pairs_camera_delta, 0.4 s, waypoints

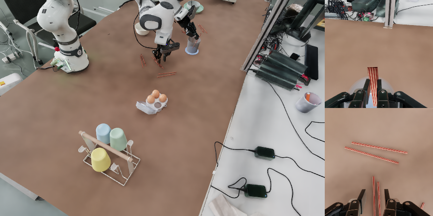R -4 -310 1213, -7 58 81, -86 38 -34, 36. L 235 -486 1278, 68 57 46, -27 78 -57, 15. Camera 871, 6 -57 -82

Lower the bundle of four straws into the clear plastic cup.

R: position x=+0 y=+0 z=+0 rotation rx=+0.1 ry=+0.0 rz=+0.1 grip=+1 | L: position x=-2 y=-4 z=+3 rotation rx=+0.4 ry=+0.2 rz=-0.1 grip=-1
